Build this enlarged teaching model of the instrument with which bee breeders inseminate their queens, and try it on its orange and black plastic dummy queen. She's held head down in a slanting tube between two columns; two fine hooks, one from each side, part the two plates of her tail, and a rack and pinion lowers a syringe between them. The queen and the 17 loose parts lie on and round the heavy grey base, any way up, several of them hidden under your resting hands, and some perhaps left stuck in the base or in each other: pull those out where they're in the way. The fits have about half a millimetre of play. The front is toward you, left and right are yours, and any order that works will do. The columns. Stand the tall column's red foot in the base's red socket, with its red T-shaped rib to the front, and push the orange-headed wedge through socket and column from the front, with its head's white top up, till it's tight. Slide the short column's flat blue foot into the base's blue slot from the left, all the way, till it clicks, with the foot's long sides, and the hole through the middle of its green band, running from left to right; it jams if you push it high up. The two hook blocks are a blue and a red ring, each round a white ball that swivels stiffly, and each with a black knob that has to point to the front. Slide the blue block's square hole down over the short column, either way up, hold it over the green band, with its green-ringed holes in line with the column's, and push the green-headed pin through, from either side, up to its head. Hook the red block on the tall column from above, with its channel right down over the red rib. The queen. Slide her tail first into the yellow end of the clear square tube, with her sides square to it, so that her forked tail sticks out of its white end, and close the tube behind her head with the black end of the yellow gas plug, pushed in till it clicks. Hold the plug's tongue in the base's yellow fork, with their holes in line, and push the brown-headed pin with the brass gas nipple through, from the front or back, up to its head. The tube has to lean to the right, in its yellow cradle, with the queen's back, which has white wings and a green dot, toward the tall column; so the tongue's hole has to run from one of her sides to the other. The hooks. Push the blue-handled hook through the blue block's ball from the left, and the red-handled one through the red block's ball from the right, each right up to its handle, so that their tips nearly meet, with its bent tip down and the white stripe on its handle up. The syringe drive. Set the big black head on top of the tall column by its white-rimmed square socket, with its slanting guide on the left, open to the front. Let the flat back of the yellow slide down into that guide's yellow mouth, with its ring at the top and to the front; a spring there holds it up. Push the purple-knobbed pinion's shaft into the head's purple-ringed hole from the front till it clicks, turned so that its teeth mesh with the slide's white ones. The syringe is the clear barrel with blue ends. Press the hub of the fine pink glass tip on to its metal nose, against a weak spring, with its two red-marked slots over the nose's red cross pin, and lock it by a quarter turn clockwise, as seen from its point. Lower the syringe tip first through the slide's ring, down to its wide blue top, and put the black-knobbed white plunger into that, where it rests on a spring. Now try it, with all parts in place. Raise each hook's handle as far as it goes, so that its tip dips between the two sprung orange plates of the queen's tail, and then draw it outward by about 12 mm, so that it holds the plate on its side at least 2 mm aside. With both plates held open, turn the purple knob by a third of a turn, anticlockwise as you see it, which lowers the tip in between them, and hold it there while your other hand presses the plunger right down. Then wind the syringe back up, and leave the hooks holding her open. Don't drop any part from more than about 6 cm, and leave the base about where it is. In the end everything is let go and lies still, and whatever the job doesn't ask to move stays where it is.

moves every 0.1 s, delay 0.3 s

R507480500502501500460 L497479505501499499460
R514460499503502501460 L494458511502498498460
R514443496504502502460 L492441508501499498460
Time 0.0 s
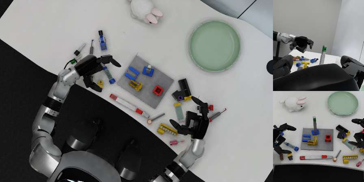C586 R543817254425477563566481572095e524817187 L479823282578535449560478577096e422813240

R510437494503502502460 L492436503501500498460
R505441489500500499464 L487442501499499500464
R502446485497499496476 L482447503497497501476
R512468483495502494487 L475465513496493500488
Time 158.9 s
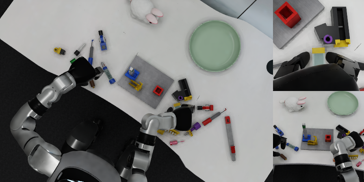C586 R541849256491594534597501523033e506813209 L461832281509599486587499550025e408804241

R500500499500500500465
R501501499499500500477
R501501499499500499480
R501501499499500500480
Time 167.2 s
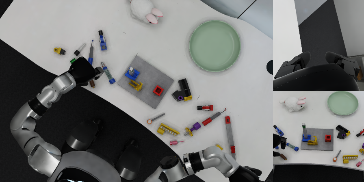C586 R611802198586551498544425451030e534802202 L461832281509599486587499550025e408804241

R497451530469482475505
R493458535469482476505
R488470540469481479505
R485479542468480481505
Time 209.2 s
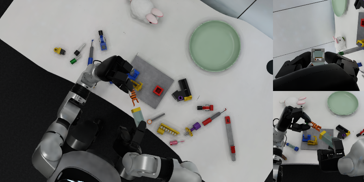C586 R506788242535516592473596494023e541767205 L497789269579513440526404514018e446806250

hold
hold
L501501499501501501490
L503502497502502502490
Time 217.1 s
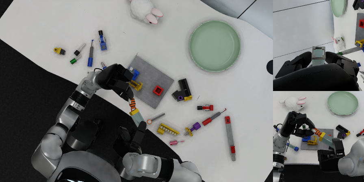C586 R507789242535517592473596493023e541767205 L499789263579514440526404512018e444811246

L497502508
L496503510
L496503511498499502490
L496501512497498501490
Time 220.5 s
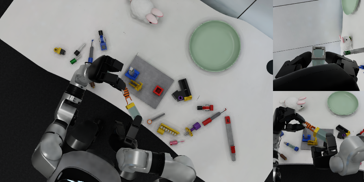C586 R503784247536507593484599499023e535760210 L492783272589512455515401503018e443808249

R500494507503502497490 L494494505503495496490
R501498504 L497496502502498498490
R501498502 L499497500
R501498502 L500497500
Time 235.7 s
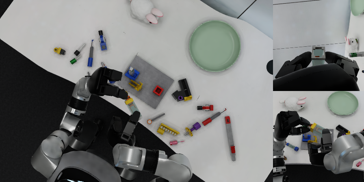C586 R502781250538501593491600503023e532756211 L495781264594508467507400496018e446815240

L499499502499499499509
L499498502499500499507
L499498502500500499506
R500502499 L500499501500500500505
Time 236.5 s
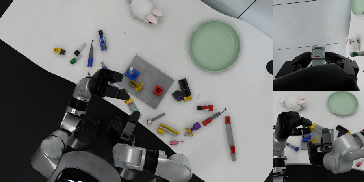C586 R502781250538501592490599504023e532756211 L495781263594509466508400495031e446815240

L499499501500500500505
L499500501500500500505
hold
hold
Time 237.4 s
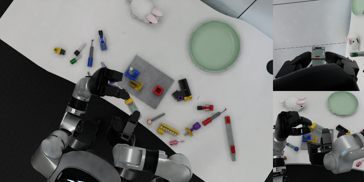C586 R502781250538501593490599503023e532756211 L494781263594509466508400496032e445814240

L477483507497499503500
L477476508494498507500
L488497520487496517500
L500523531481493524500
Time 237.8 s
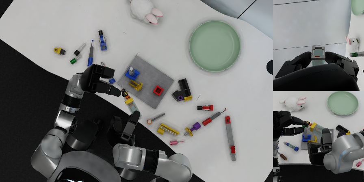C586 R502781250538501593490599503023e532756211 L487778266594511467510401495032e439814243

L501546542478488529500
L497556546478485531500
L487561546480482533500
L479562545481481533500
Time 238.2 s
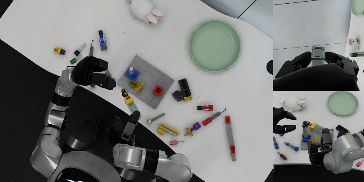C586 R502781250538501593490599503023e532756211 L485782275591528470533407514032e432812245

L468561543482479532500
L460560542483477531500
L450556538486476531500
L442551536487476530500
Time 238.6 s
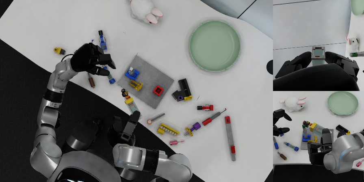C586 R502781250538501593490599503023e532756211 L479803290579557478560432543032e426810246

L434544531489475529500
L430539529491475528500
L424532524493475527500
L421526522494474527500
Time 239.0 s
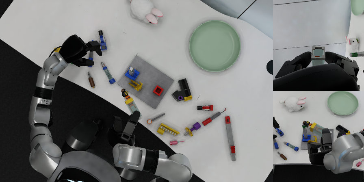C586 R502781250538501593490599503023e532756211 L461821302559580485564465568032e420806247

L419521517495474526500
L418518515497474525500
L447528511498480519500
L477538507499487513500
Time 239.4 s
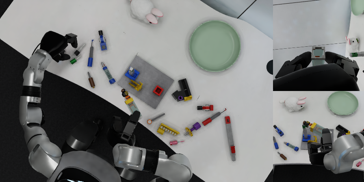C586 R502781250538501593490599503023e532756211 L436832309533594491550491586032e415803247

L494528504500493507500
L492512502500496505500
L492501501501498503500
L494499501
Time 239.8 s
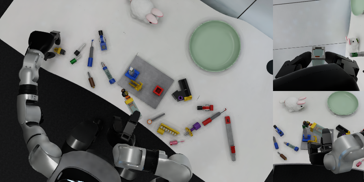C586 R502781250538501593490599503023e532756211 L426842312519598493536500593032e414802248

L494498502
L495498501
L495498501
L496498501
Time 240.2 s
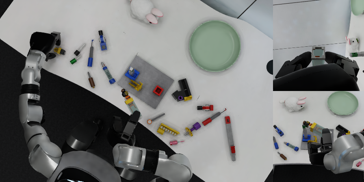C586 R502781250538501593490599503023e532756211 L425843312517598494535500594032e415802248

L498499500
hold
hold
hold
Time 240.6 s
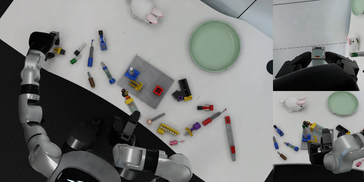C586 R502781250538501593490599503023e532756211 L424843312517598495534499594032e415802248

hold
hold
L501501499500497500491
L502502497500495500491
L503505498500496500494
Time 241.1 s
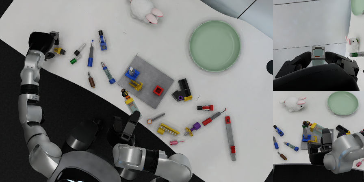C586 R502781250538501593490599503023e532756211 L424843312517598494534500594032e415802248

L504509499
L504511500
L504512499
L504510499
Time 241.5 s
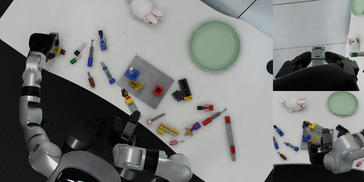C586 R502781250538501593490599503023e532756211 L424844311516599495530500595028e415804247

L504510499
L505510500
L505510499
L504508499
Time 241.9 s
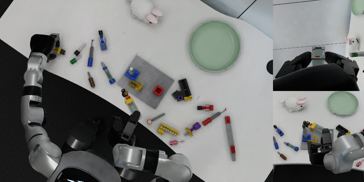C586 R502781250538501593490599503023e532756211 L424847311516599495529500596028e416804247

L504505499
L504502499
L505502499
L505501500
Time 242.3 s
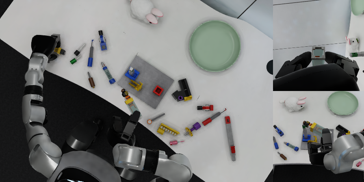C586 R502781250538501593490599503023e532756211 L424849311516599495529500596028e417804248

L504502499
L503501499
L501501500
L501500500500500500474
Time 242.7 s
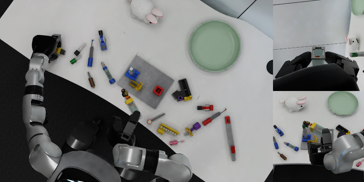C586 R502781250538501593490599503023e532756211 L425849311516599495530500596028e418804248

L500501500500500500474
L500500500500500500484
L500500500500500500484
L500500500500500500484
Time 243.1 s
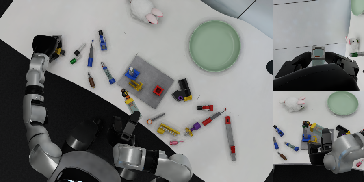C586 R502781250538501593490599503023e533756211 L426850311516599495530500595019e418804248

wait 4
R499500501501499509490
R498501502502498518490
R497499503503497523490
R494495504504496524490
R494493504503496523490
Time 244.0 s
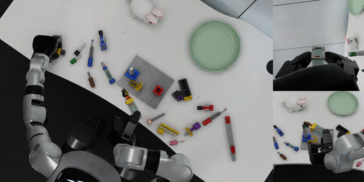C586 R503783250538506592481598502023e534760210 L426850311516599495530500595019e418804248

R494493504503496523490
R495492504502495522490
R495492504502495522490
R496492504501495521490e507518489
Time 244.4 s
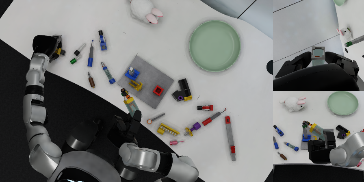C586 R502784251532516594454589500023e539770208 L426850311516599495530500595019e418804248

R496492504501495521490e506517489
R496492504500495521490
R495493504500494521490
R496493504499494521490
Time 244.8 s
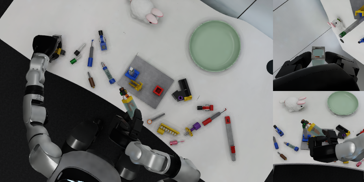C586 R501784252521525594433574495023e541778204 L426850311516599495530500595019e418804248

R496493504499494521490
R495492504499494520490
R495492503498493520490
R495493502498493519490
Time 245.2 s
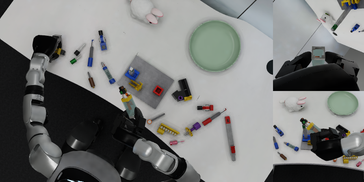C586 R500784253508533594417555488023e542784201 L426850311516599495530500595019e418804248

R496493502497493519490
R495493502497493519490
R496493502496493519490
R496494502495493519490 L500491500
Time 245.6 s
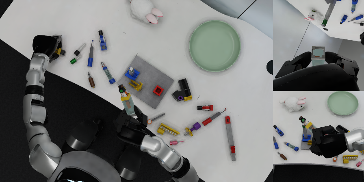C586 R498784254493538592408533479023e542789200 L426850311516599495530500595019e418804248

R495494502495493519490 L500483500
R495493501494493519490 L516468507506505496490
R494493500494492520490 L532456516511510492490
R494492499493492520490 L545447517515516489490
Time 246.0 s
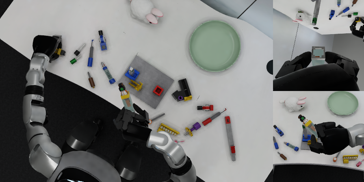C586 R498784255479542588405511472023e541792200 L426848310515599493531502595019e418804248

R494492499493492520490 L552443515516519488490
R494492499492493520490 L554440509517521487490
R494492499492493520490 L554438504518522487490
R494492499491493520490 L554438496517523488490
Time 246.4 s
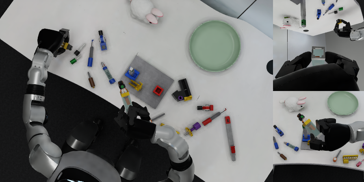C586 R496783256464544582407487466023e539795201 L439832316526597505544484588019e418803249

R494492499491493520490 L554437490517524488490
R494492498490493520490 L553438482517525488490
R494492498490493520490 L551439476517526488490
R494492498489494520490 L548440467516527489490
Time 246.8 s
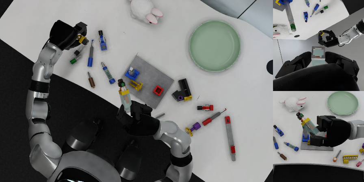C586 R496782257450544575414463464023e537797202 L458811316541590515562460568019e421801252

R494493498488494520490 L546441462516527490490
R494491498486494520490 L542445455516528490490
R494490499484495520490 L538448451515528491490
R495491498490496514490 L529458453513525493490
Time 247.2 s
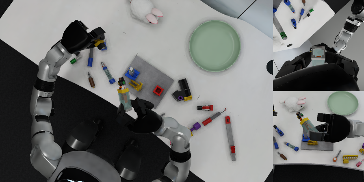C586 R494782257437542566427440468023e536799203 L475791307557581516572442538019e425798255

R496492497496497508490 L522465457511522494490
R496493497500498503490 L512479473506514496490
R496494496501498502490 L506489486502507497490
R496494496502498502490 L502495495500503498490
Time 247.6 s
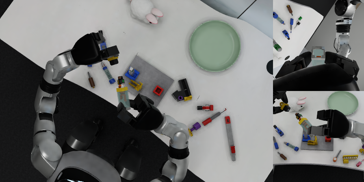C586 R494781258430540559438426476023e535800203 L486776292567573511573432506019e429797258

R496493496502497502490 L502496497e497497501
R498495497501498502490 L501497498
R498496498 L501497498
R499498499 L501497499
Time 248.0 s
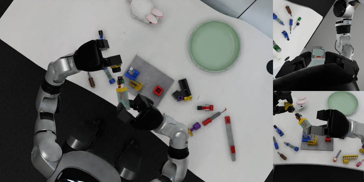C586 R493780258429540558438425475023e535800203 L487774289568572509573431499019e430796258

L500498500
hold
hold
hold
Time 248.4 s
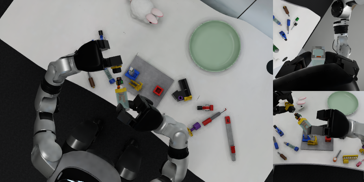C586 R493779257428538557440424475023e535800203 L488774288569572508572431499019e429795258

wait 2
L501501498
L501502496
L502503494
L503504493499499500490
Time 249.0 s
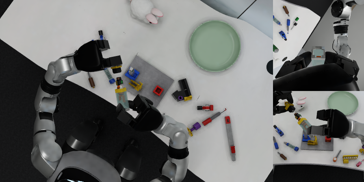C586 R493779257428538557440424474023e535800203 L488773288570571508572430499019e429796258

L503504493
L502504494
L501504494
L501504493
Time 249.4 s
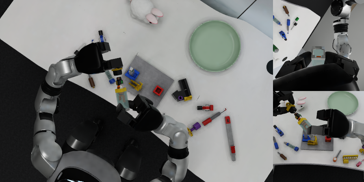C586 R493779257428538557440424474023e535800203 L489774286570571507571429500019e429797257

L501504493
L501504494
L501504494
L501504494
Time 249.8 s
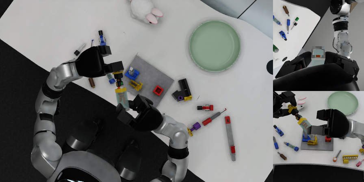C586 R493779257428538557440424474023e535800203 L489774283570571507571430500019e429798256

L500503496
L500503498
L499503500
L499503501
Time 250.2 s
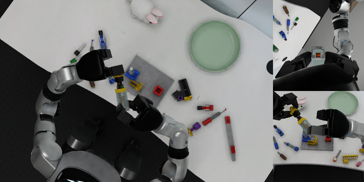C586 R493779257428538557440424474023e535800203 L490774281571571507571429499019e429800256

L499503501
L499503501
L500502501
hold
hold
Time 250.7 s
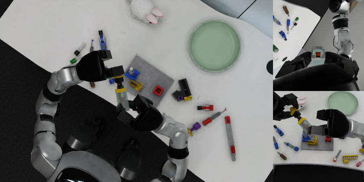C586 R493779257428538557440424474023e535800203 L489775281570571507571430500019e429800255

hold
L500501498
L501501496
L501501495
L501501495
L501501495
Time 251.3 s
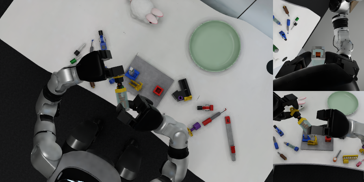C586 R493779257428538557440424474023e535800203 L489775281570571508571430500019e429800255

L501501495
L501501495
L501502494
L501501496
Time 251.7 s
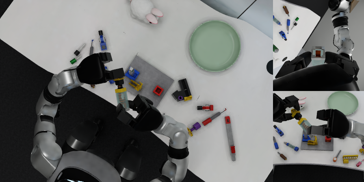C586 R493779257428538557440424474023e535800203 L490775279570571508571430500019e429801254

L501501498
hold
hold
hold
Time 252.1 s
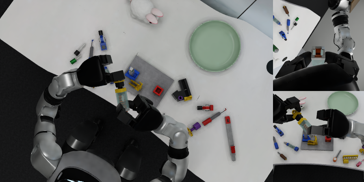C586 R493779257428538557440424474023e535800203 L490775278570571508571430500019e429802254

L501502498
L501502496
L501502495
L501501495
L501502495
L501502494
